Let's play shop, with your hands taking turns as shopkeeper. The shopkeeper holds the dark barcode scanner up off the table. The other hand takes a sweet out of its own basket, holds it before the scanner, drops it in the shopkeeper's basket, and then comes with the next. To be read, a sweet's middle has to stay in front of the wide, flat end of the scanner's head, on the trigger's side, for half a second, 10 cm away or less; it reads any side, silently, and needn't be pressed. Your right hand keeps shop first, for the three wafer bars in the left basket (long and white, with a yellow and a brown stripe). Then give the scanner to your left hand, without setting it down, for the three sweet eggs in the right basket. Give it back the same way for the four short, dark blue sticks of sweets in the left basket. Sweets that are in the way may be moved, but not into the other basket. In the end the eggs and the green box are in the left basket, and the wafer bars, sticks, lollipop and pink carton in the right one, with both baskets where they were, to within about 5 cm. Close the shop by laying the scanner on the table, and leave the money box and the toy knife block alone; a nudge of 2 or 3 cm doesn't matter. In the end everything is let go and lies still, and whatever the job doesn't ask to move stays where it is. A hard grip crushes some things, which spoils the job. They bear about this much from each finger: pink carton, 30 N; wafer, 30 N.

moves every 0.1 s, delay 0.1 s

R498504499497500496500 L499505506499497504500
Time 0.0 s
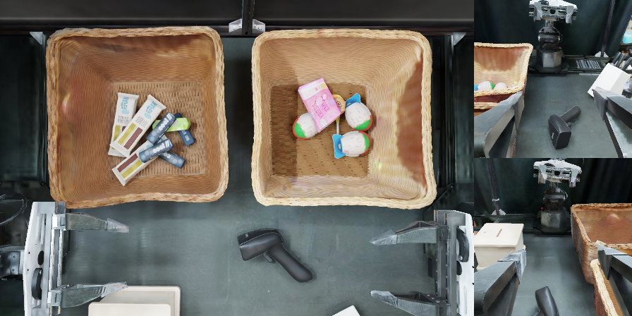C587 R543625221400499499499497600063 L463627224600500501501491400063

R496508497495500493500 L498509513498495507500
R493511495491499488500 L496514521497492511500
R491512492489499486500 L495513527496489513500
R490513492488500484500 L495512530495487514500
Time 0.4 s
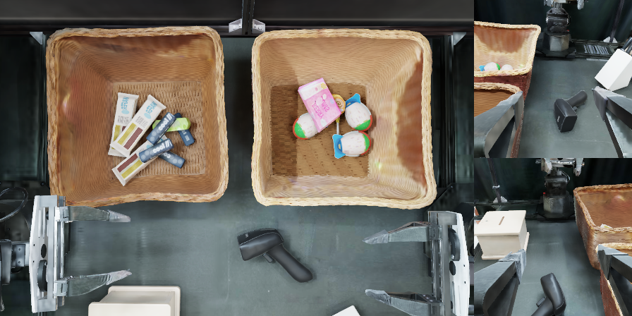C587 R541630220401510499499504600063 L462633229599512506507489401063

R490514492487501483500 L495512530495487515500
R490513492487502482500 L495513529495487516500
R490513492489503481500 L495514529495487517500
R490513492492504481500 L496514528495487517500
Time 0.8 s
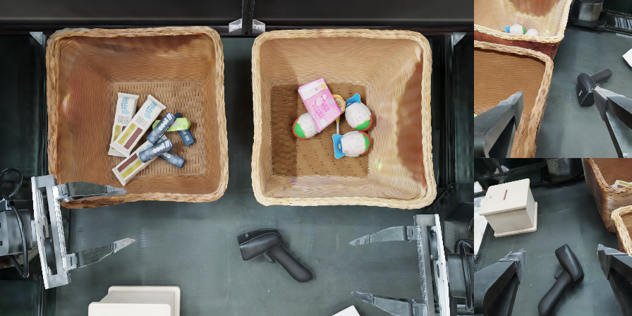C587 R539637218406533496504521598063 L460640238593532519525485404063

R490513492494504482500 L496513528495488517500
R490512493495505482500 L496511527494488516500
R490511494494505482500 L496511527493488516500
R490511493494506482500 L496511525492488516500
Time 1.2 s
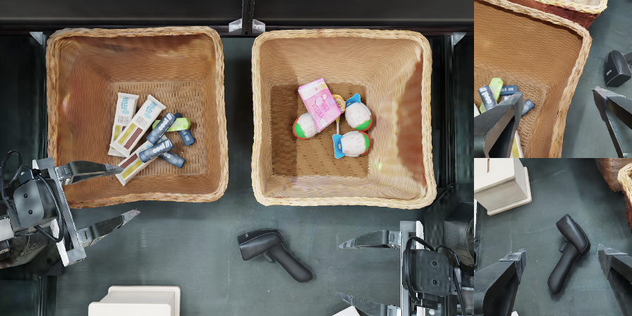C587 R536644216417555498517528595063 L457646247580553528541486410063

R490511493494507482500 L496510524492488516500
R491512492495508482500 L496510524492489516500
R490511492496509482500 L496509524492489515500
R490511492497510482500 L496509524492488515500
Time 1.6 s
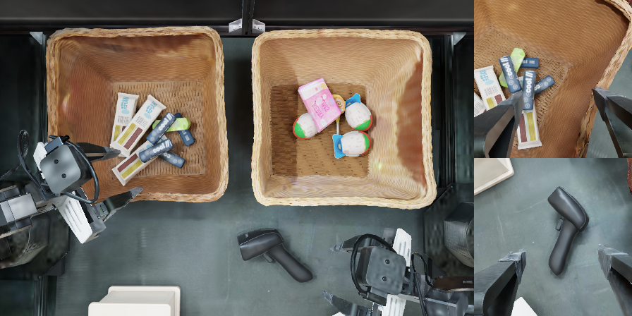C587 R534651214433574502533528590063 L455653255562572531556488418063

R490510492498510482500 L496508523491488515500
R491510493499511483500 L497508523491489515500
R491510493500511483500 L496508523491489515500
R493504495501507490500 L498502516495492509500
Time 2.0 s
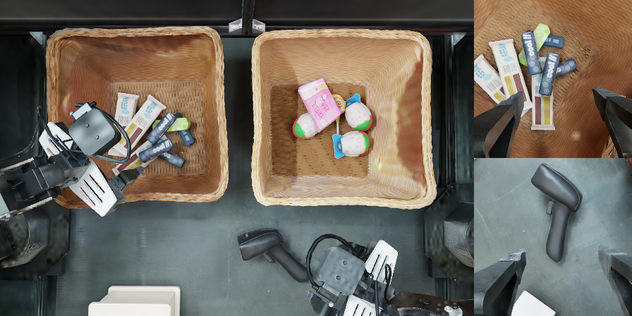C587 R531658211454588508552520583063 L453658262540587529568492427063

R493502496502506492500 L499500514496492507500
R493501496502507492500 L499501514495493508500
R493502496502507492500 L498501516495493508500
R494498497501505496500 L499498512497494504500
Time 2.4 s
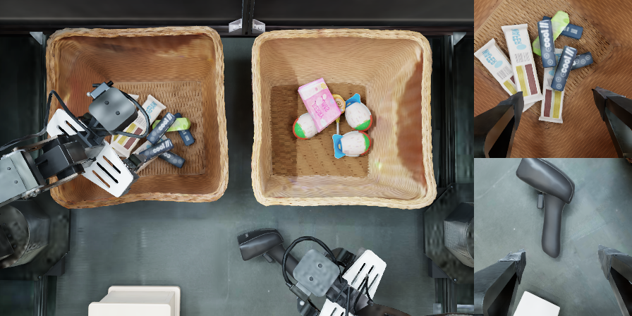C587 R530663210470594514563508577063 L452662267524594524575497434063

R495497497501504497500 L500497510498495503500
R495497498501504497500 L500496509498495503500
R495498497501504496500 L500496510498495503500
R495497497501504496500 L500496511498495503500
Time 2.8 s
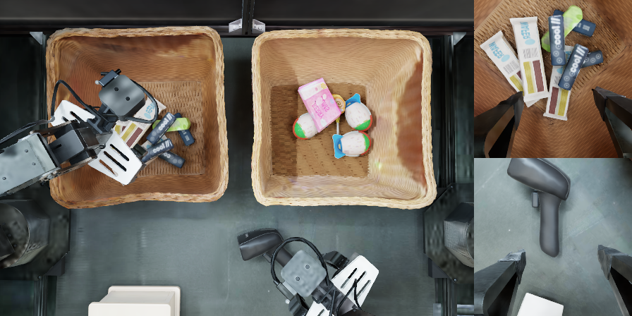C587 R529664209476596517567504574063 L451664269518596522578499437063

R496495498501503499500 L500495508499496501500
R496494497501503499500 L500495508500497501500
R496494498501503499500 L500495508499497501500
R496493498 L501494507500497500500
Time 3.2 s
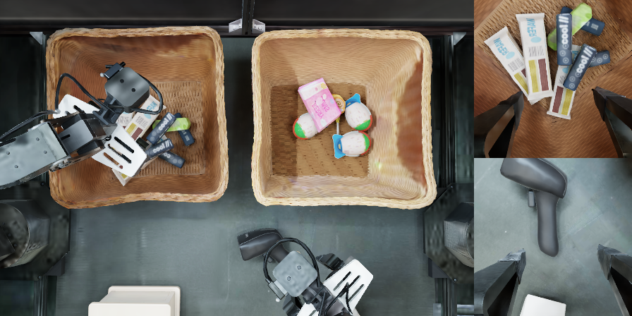C587 R529666209482597519570499571063 L451665270513597519580502440063

R497492499 L501493505
R497492499 L502492504
R497491499 L502492503
R497491499 L502492503
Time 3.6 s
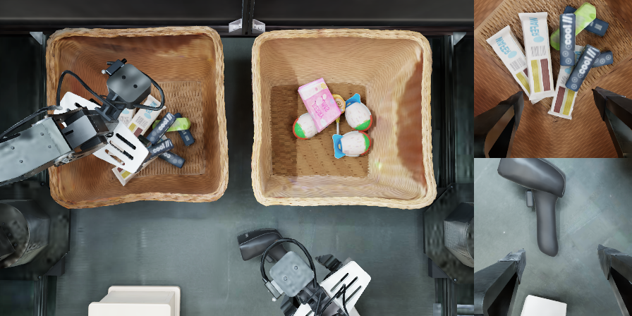C587 R528666209484597520571497570063 L450665271511598519581502441063

R498492499 L502492503
R499493499 L501493503
R499494499 L500495502
R500496500 L500496501
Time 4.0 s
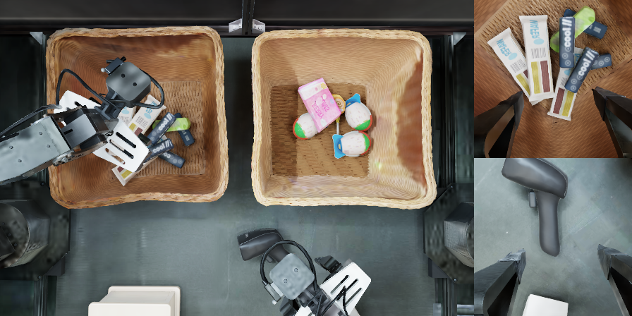C587 R528665208483597520571498570063 L451664272512597519581502441063

L500497501
hold
hold
hold
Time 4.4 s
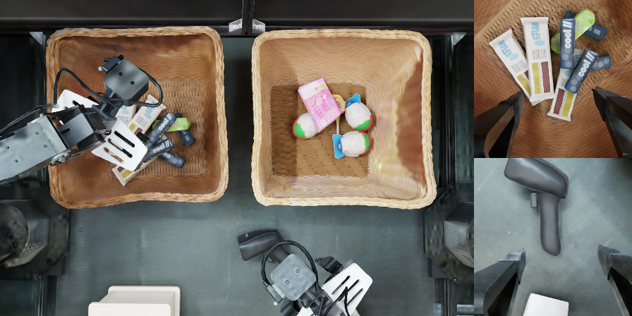C587 R528664208482596520571499571063 L451664272513597520581501442063

hold
R499511500497500497500
R497521499495500495500
R494534499492500491500
R494542500490501489500
R495532501492501492500
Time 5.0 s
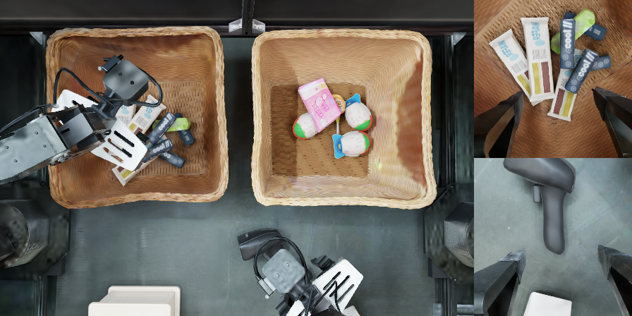C587 R527671207488598513570499571063 L451663272513597520581501442063

R496533501493501493500
R495538499493500493500
R496536500494500493500
R497537501495501495500
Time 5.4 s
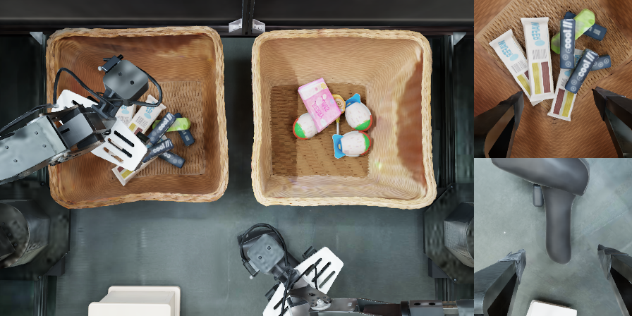C587 R526682207497600505570499571063 L451663272513597520581501442063

R497540501496501496500
R499532502497501497500
R503529503498501497500
R505529502
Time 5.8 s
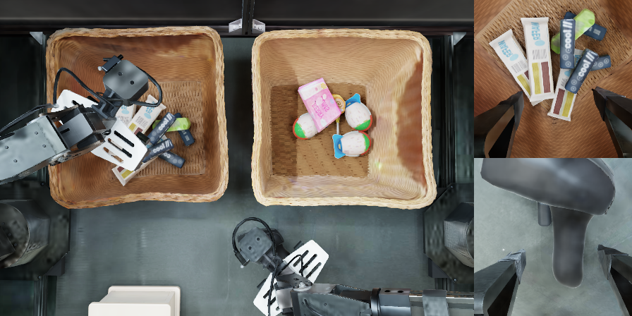C587 R523693206499600501570500571063 L451663272513597520581501442063

R505525502
R505518503
R505512503
R506509503
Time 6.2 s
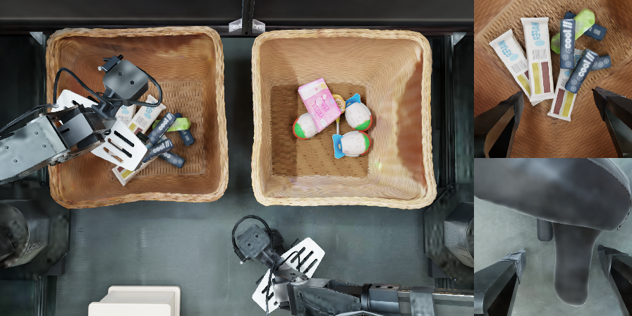C587 R523698206499600500570500571063 L451663272513597520581501442063

R506507503
R506506503
R505507503
R505507503
R505505502500500498460
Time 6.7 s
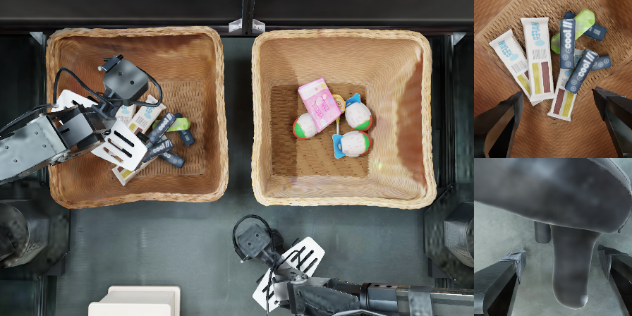C587 R524699206500600500571500571063 L451663272513597520581501442063

R502502502500500499460
R501501501500500499460
R501501500500500499464
R500501500500500500463
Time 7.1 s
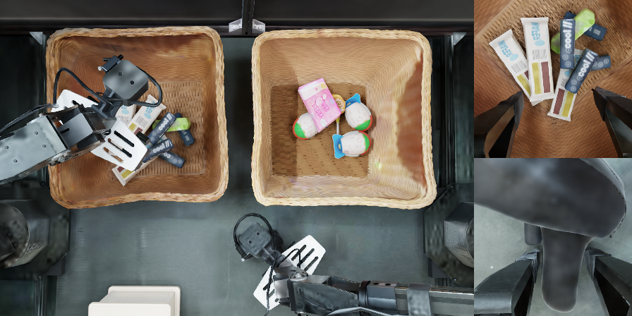C587 R524700207501600500571499571038 L451663272513597520581501442063

R500501500500500500463
R500488500
R501475500
R498461500499501503490
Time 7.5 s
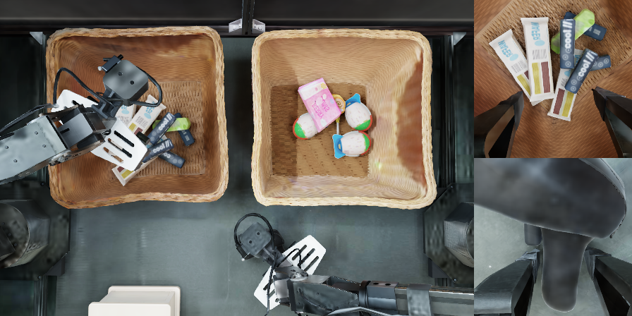C587 R526699207503600500570497571038 L451663272513597520581501442063

R491449500498502509490
R486451500497505515490
R485457499497506518490
R485466500496508521490
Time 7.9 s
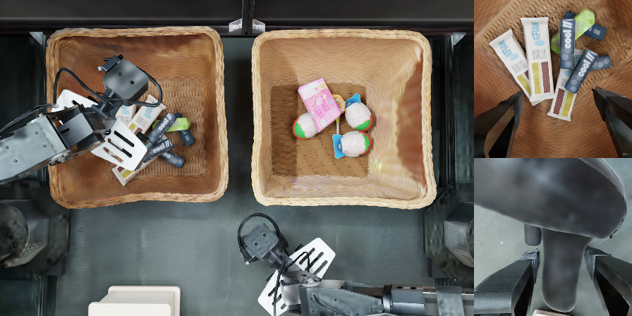C587 R524687207496600498573504569038 L451663272513597520581501442063

R487472500495509522490
R486473500494509524490
R485473501494509524490
R485473501494509523490
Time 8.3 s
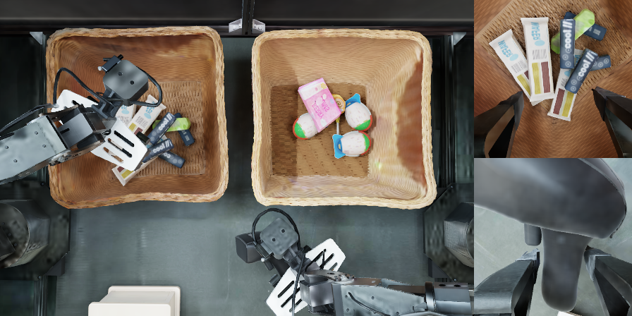C587 R521680207472596494576526560038 L451663272513597520581501442063

R485472501494509523490
R485472500493509523490
R485472500493509524490
R485471501493508524490
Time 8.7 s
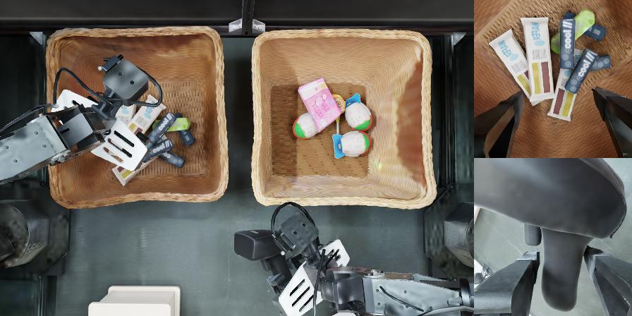C587 R516673207449585492573548549038 L451663272513597520581501442063

R485470500493508523490
R485470501492508523490
R485470501492507523490
R485469501492507523490
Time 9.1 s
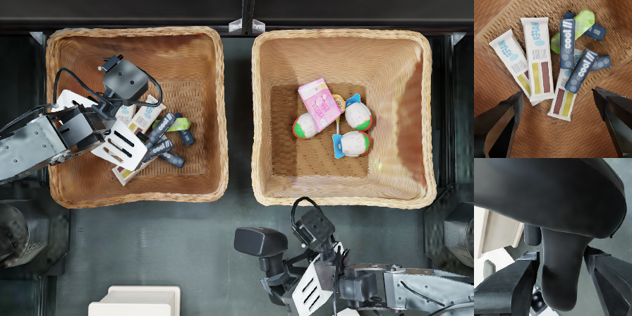C587 R512666208429569491563569536038 L451663272513597520581501442063

R485469501492508523490
R486468501492507524490
R486467501491507524490
R486466498491506524490
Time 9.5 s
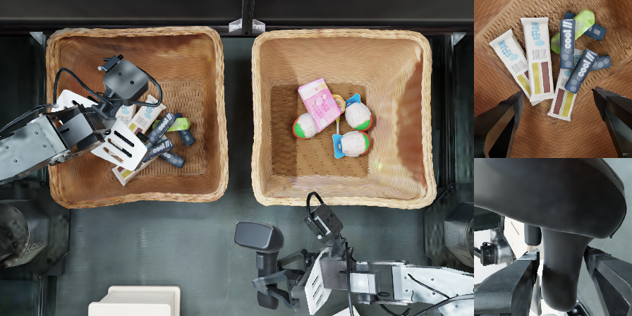C587 R507658210413549493546586521038 L451663272513597520581501442063

R486468496492504523490
R487471496492504522490
R487473496492504522490
R487472496492504522490
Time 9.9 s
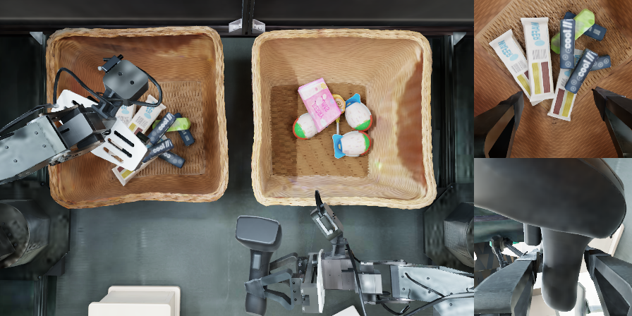C587 R502648211403524497524597508038 L451663272513597520581501442063

R488472496492503522490
R492480496495502515490
R496486495498500508490
R498491494500499504490
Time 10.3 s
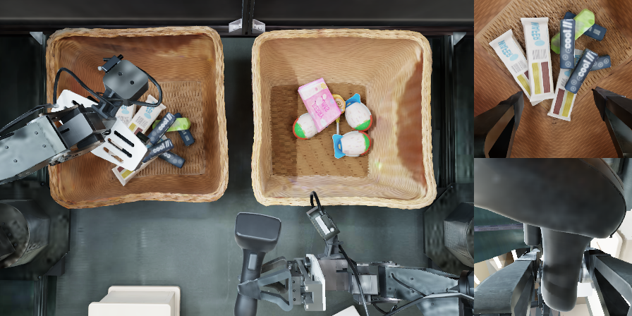C587 R498642211400505501505600499038 L451663272513597520581501442063

R499492493500499503490
R498493494500499503490
R498492494501498503490
R498493495501498502490
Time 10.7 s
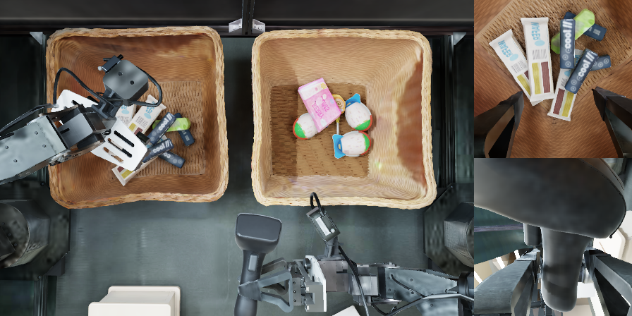C587 R498642211400504501504600499038 L451663272513597520581501442063

R499495497
R500496498
hold
R500498499
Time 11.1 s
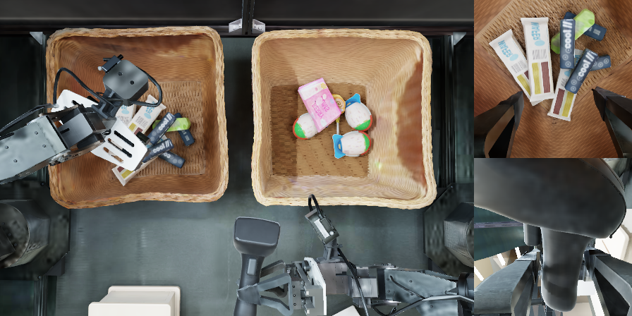C587 R498641210400503499503600499038 L451663272513597520581501442063

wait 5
L506510502501501499492
L513521506503502498492
L517533507504502498486
L518539507504502498490
L515535504503503499494
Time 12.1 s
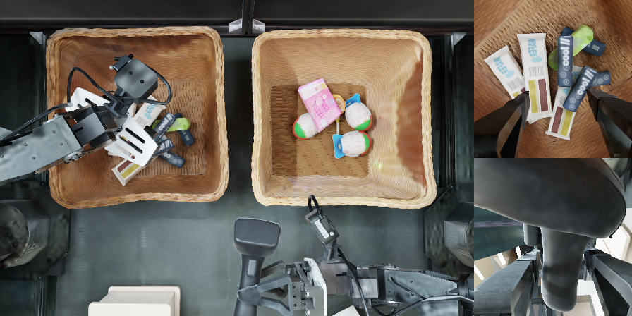C587 R498641209400502499502600499038 L455670275516596524581501441049

L512537502502503499493
L510540501502503499494
L508537500
L505534498
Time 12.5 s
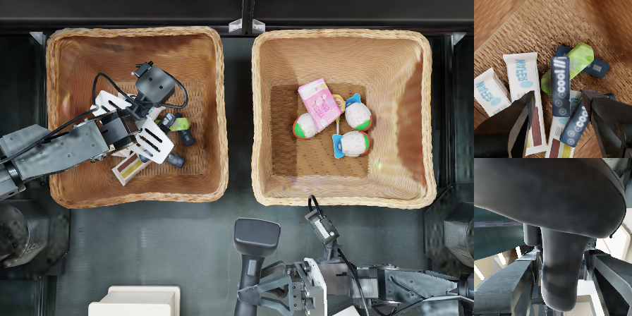C587 R498641209400502499502600499038 L460681278520594527580501439041

L501534497
L499527495
L498519495
L498510495
